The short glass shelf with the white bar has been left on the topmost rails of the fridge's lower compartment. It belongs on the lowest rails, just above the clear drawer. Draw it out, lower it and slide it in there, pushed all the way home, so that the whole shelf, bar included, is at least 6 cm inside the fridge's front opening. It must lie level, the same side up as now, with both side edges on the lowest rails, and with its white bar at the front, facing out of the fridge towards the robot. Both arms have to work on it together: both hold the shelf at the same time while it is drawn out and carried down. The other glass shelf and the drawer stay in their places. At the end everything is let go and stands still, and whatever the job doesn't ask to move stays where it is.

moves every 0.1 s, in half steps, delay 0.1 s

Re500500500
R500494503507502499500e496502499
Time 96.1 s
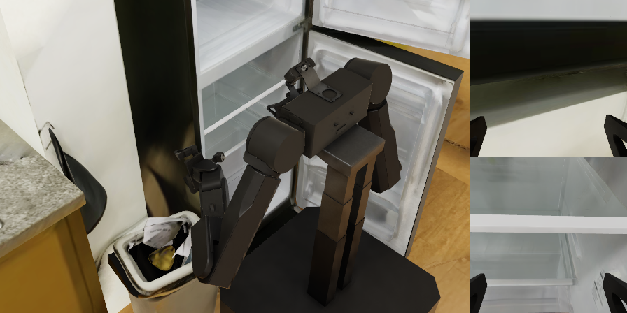C544 R542835676436535568572496569099e632844600 L459836594435536567525593475099e485821483

R501490507514502494500e496502496
R503488506520502492500e497500494
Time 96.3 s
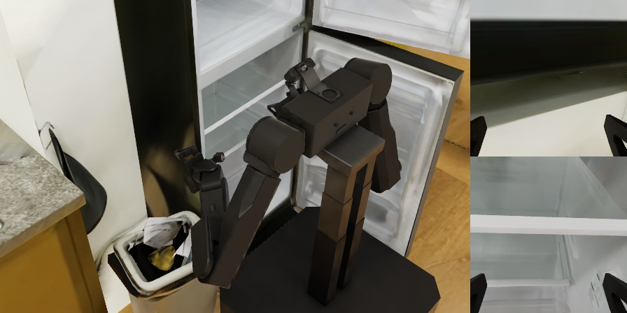C544 R543835676437534570572492569099e632844600 L459836594435536567525593475099e485821483

R504484507525502492500e497500492
R501482501528502489500e496500487
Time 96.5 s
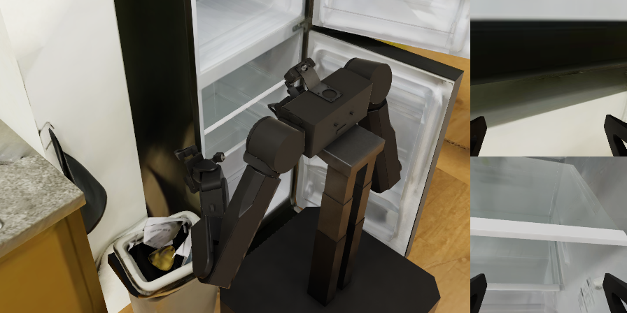C544 R543833678439530573572483567099e632844600 L459836594435536567525593475099e485821483

R503482500531502486500e494502483
R497478494534500486500e494502480
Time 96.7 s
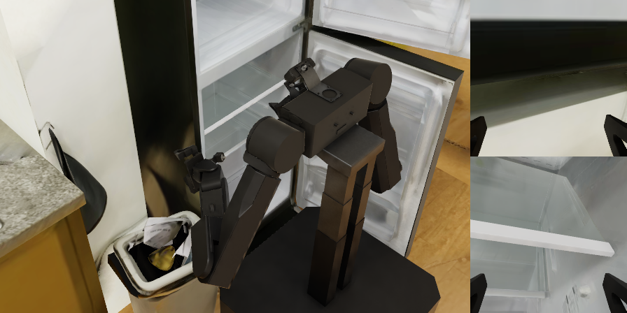C544 R544830679441524577572471563099e633844599 L459836594435536567525593475099e485821483

R497478492535500482500e493502479
R493478484538496479500e493500479
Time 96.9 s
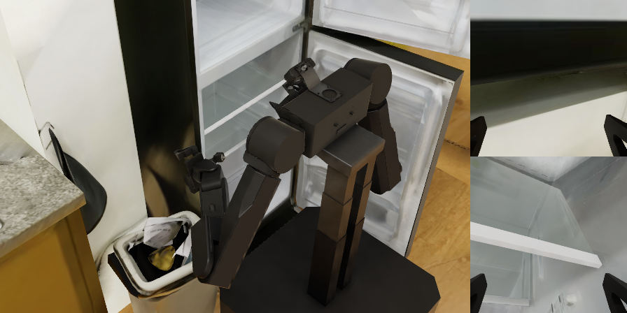C544 R545828679443517580569457558099e632844598 L459836594435536567525593475099e485821483

R490476482540496477500e494500477
R489480480538494476500e494500477
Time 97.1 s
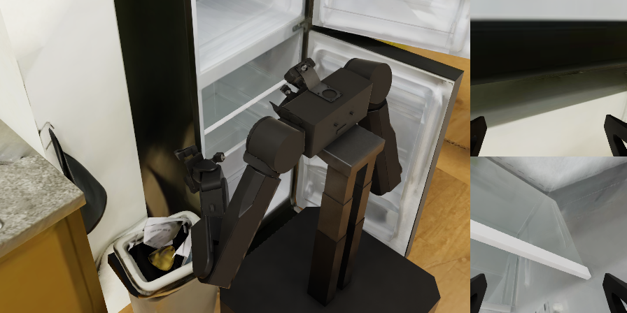C544 R544825678443510582564442551099e632844596 L459836594435536567525593475099e485821483

R484484476537492475500e493500479
R487488476537494472500e494500477
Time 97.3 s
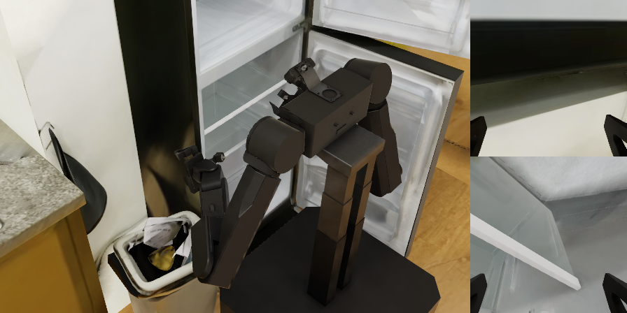C544 R543823677442503582556428542099e632844595 L459836594435536567525593475099e485821483

R483494472534490472500e494500477
R482498473531490472500e493500479
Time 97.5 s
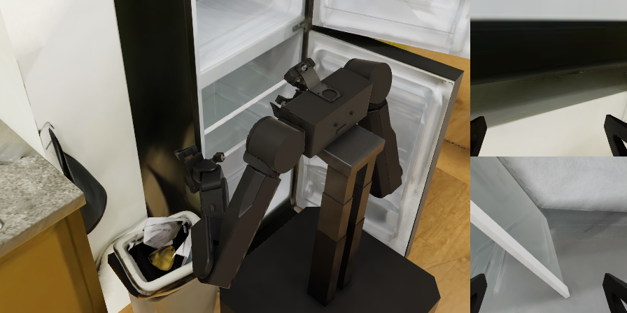C544 R542822675440498580545417532099e632844593 L459836594435536567525593475099e485821483

R483500475530492470500e493500479
R482504473524490470500e493500479
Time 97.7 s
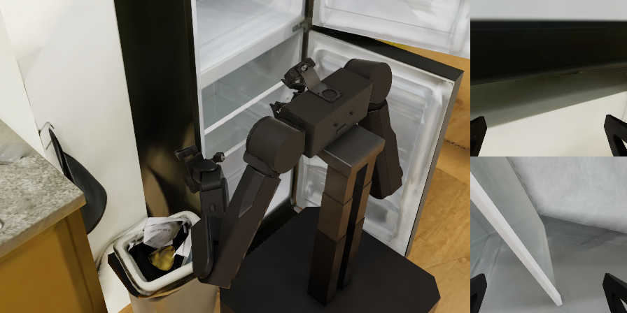C544 R541822673437496578534408522099e632844592 L459836594435536567525593475099e485821483

R484508473521490473500e493500479
R489508477520492475500e494500480
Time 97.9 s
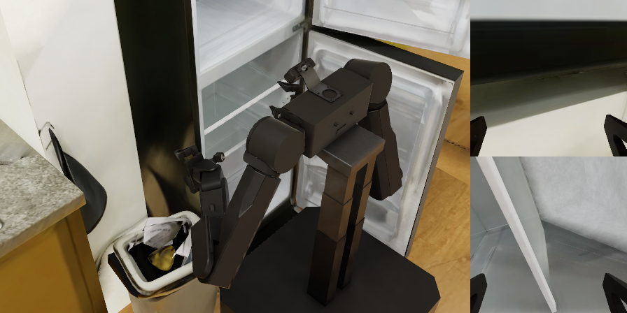C544 R539823671434496575521403514099e631844590 L459836594435536567525593475099e485821483

R489512480516494476500e494500483
R490510482513494482500e494500486
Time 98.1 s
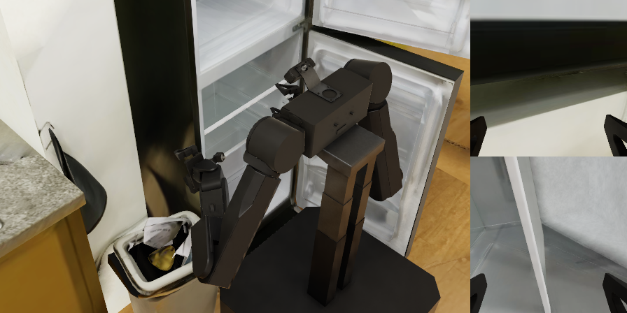C544 R538825669432498573511401507099e631844589 L459836594435536567525593475099e485821483

R492508483508496486500e494500486
R496508487506498489500e496500487
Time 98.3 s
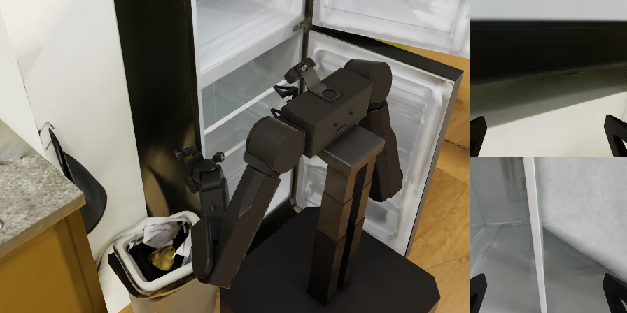C544 R538826668430499572504400502099e631844588 L459836594435536567525593475099e485821483

R494502489503496494500e494500489
R496498493e494500492
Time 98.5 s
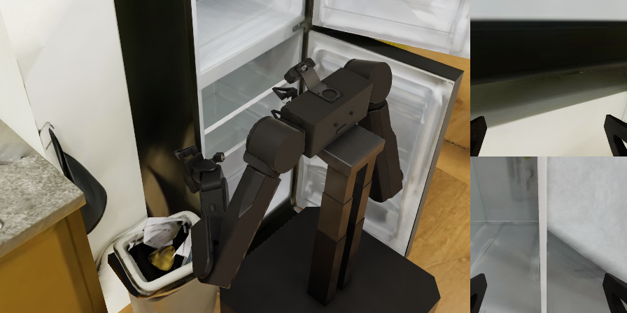C544 R537827668430500571499400500099e631844588 L459836594435536567525593475099e485821483

R499498496
R500498497
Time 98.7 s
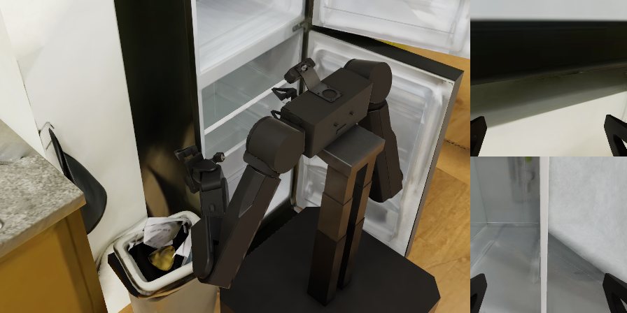C544 R537827667429501570499400500099e631844588 L459836594435536567525593475099e485821483

R499498496
R499498496
hold
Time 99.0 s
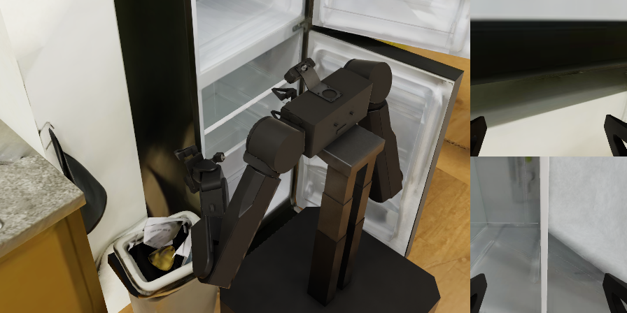C544 R537827667429501570499400500099e631844587 L459836594435536567525593475099e485821483

hold
hold
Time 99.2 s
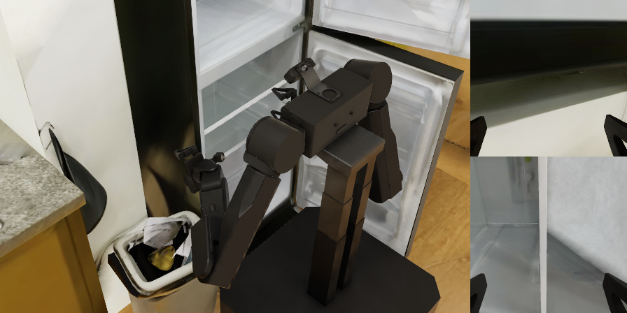C544 R537826667429501570499400500099e630844587 L459836594435536567525593475099e485821483

hold
R499500501 L518496484
L538492467501502501500
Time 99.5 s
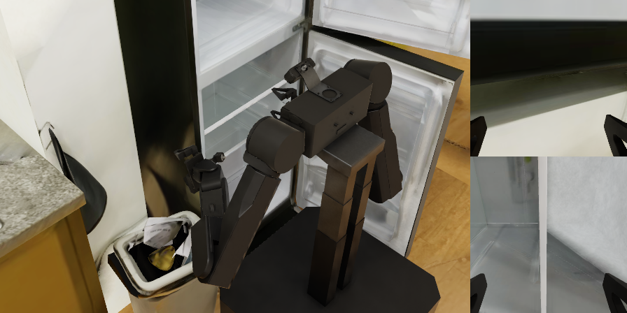C544 R537826667429501571499400500099e630844587 L459836593435536567526593475099e485821483

R494500506500502500490 L564488465506508503490
R490500510501500501490 L574486472506512506490
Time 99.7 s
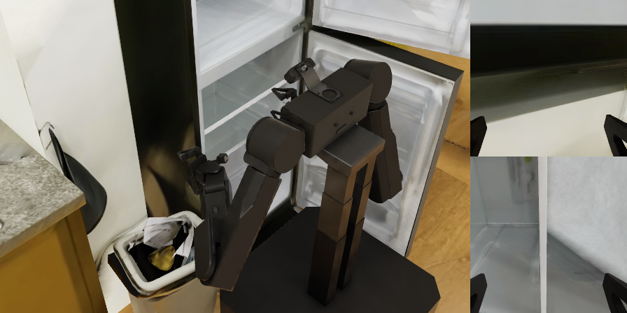C544 R537826667429501571499400500097e630844587 L463835590435534568525594477097e487820480

R489500511499500501494e503504531 L571484483507514504495
R484500516499500501488e500506540 L572486507510518504488
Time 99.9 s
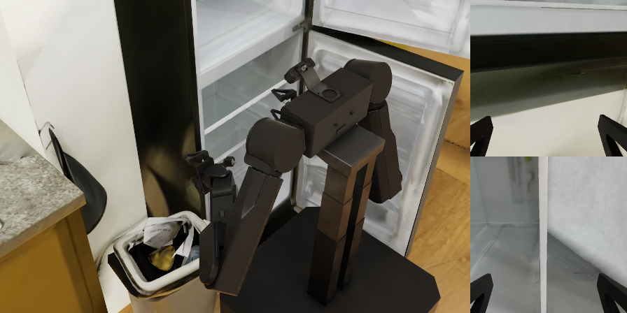C544 R537826667430501571500400501088e630844587 L469833588437530571521595478089e489819477

R479500516503496497488 L568484528511518508488
R483502520503498497493 L565486540513518507493
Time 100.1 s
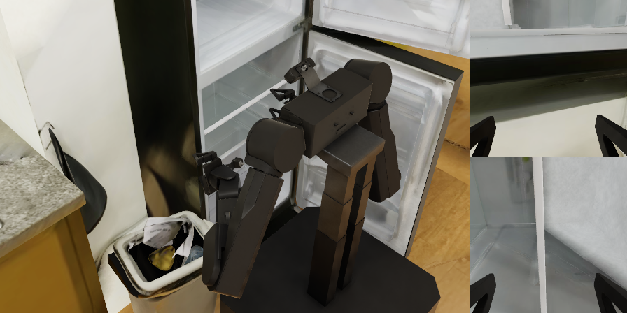C544 R535826668430500571501400501080e629845589 L475832589440526575516597480080e491819476

R482504521501498499487 L564484552517518506487
R480504523501498499487 L554480559517518508487
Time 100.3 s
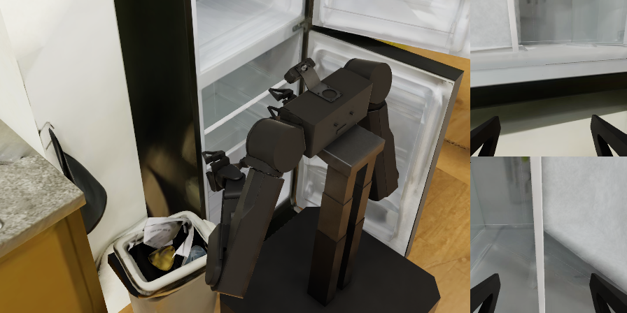C544 R534826669430500571501400501073e628845591 L481830593444521580513598483073e492822478

R480504523501498499492 L548484559516518507492
R480504523501498499489 L535492564513516507489
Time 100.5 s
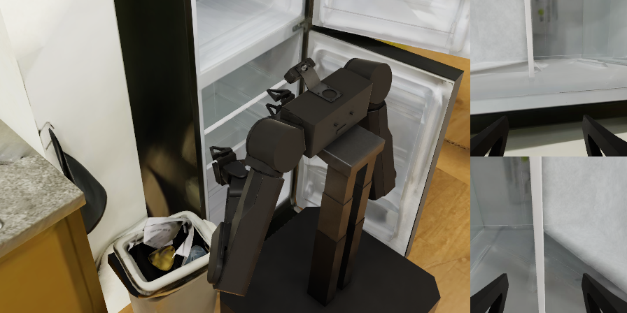C544 R532826671430500571501400501062e626846593 L487828598449514585508599488062e493825482

R479506524500498497489e492504542 L527494569513516507489
R479504524500498497493e493504544 L523492574514514508494
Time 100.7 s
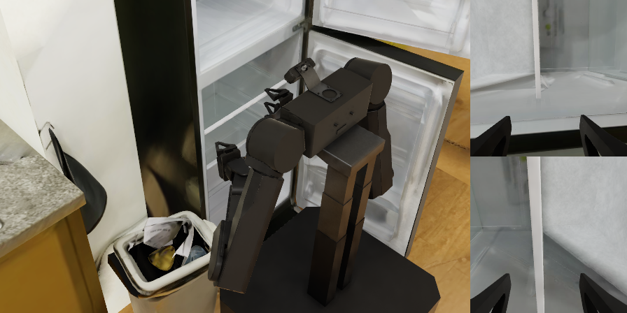C544 R531826672430500571501400501054e625846595 L490827604454509588505600492054e493828486

R480502523503498497494 L506498574510510507495
R483504523503500497494 L493506575507510504495
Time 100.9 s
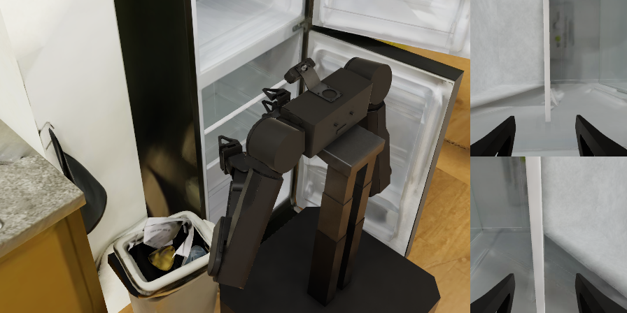C544 R529826674430500571501400501050e623847598 L492825611458504591502600497049e492832492

R483506520 L484502575506506506500
R484504518 L479504572
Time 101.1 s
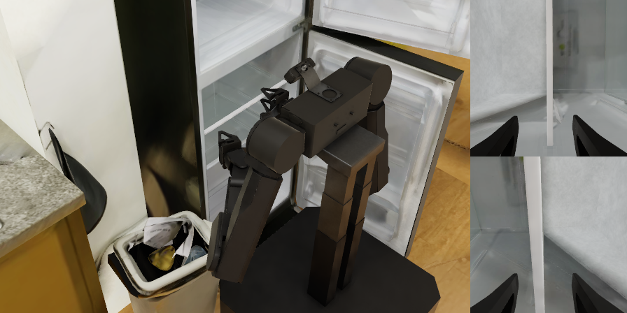C544 R528826675430500571501400501045e622847599 L491825618461500592500600500045e491834499

R487502516 L482504569
R489504514 L482502561
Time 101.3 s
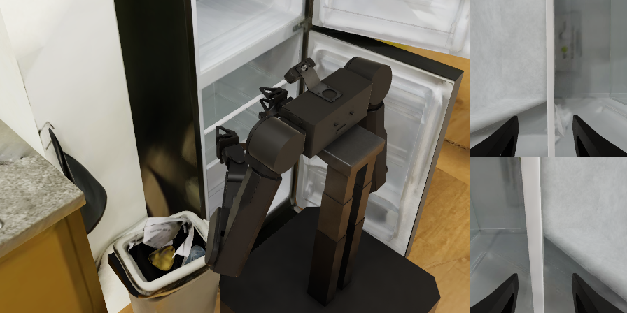C544 R526826676430500571501400501045e621848600 L489825624461500592499600500045e490835505

R492502514 L487504549
R493504513 L489506540
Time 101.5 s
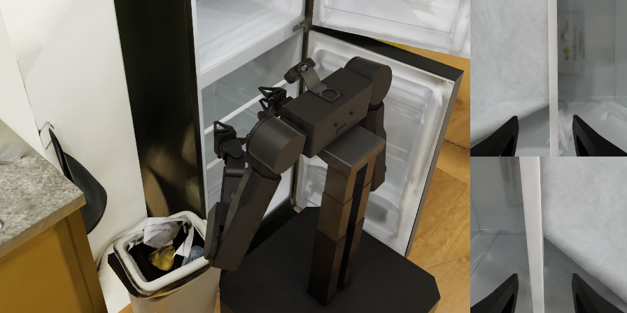C544 R526826677430500571501400501045e620848601 L487825629461499592498600500045e489837510

R496502510 L492504534
R497502508 L493502530
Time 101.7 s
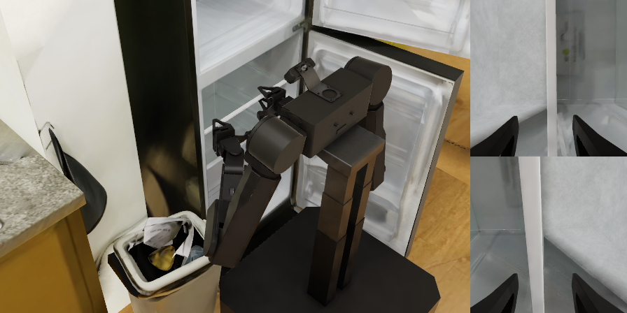C544 R525826677430500571501400501045e620848601 L486825632461499592499600500045e488837513

R497502508 L494502525
R497502508 L496502521
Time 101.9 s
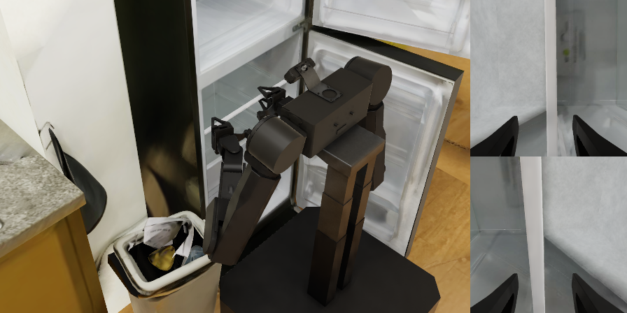C544 R525826678430500571501400501045e620848602 L485825634461499592499600500045e488837515

R497502508 L496502521
R497500506 L496500521
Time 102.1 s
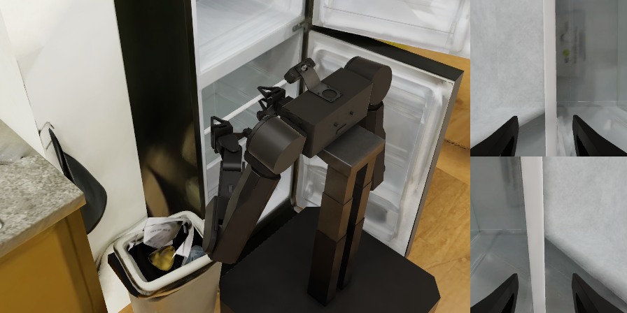C544 R525826678430500571500400501045e620848602 L485826636461500592499600500045e488837516

R499500504 L496500521
Re507498513 L497500517
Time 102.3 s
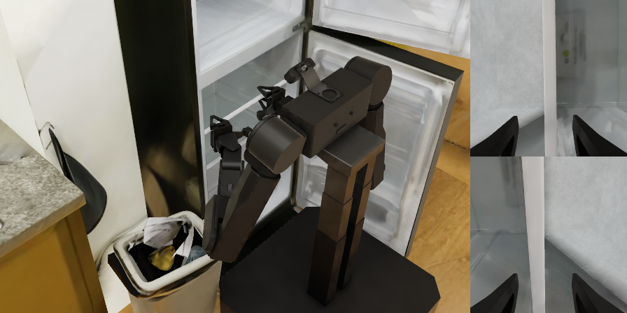C544 R525826678430500571500400500045e620848603 L484826637461499592499600500045e488838518

Re507498510 L500500511
L501500507
